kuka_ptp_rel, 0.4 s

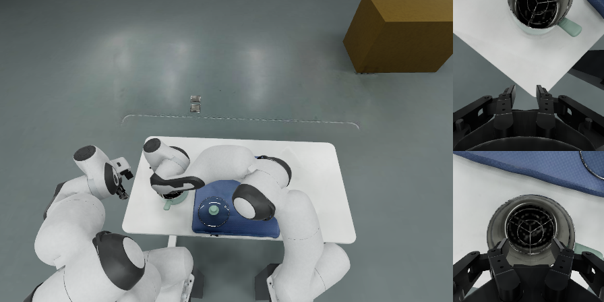R joints 30 40 28 -93 -23 128 98, 408 303 117, 1 -1 -100, -97 -25 -1, 64. L joints 11 -23 26 -155 13 133 31, 308 475 209, 0 -1 -100, -77 -64 1, 34. Camera -80 12 1181, 53 2 -84, 3 -100 0

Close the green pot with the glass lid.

R: PTP_REL {A1 -7.65, A2 -15.49, A3 3.01, A4 -22.04, A5 4.88, A6 7.95, A7 -2.98}
R: GRIP(48.3)
